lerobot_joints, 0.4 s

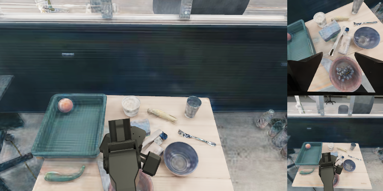R joints 7 101 92 -50 12 31, 444 22 200, 53 -14 -83, -41 -90 -11, 86. Camera 135 12 828, 67 -4 -74, -3 -100 2
{"j1.pos": 7.5, "j2.pos": 100.8, "j3.pos": 92.2, "j4.pos": -50.0, "j5.pos": 12.1, "j6.pos": 30.5, "grip.pos": 100}

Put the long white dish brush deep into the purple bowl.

{"j1.pos": 11.5, "j2.pos": 119.4, "j3.pos": 103.7, "j4.pos": -53.8, "j5.pos": 19.5, "j6.pos": 48.7, "grip.pos": 100}
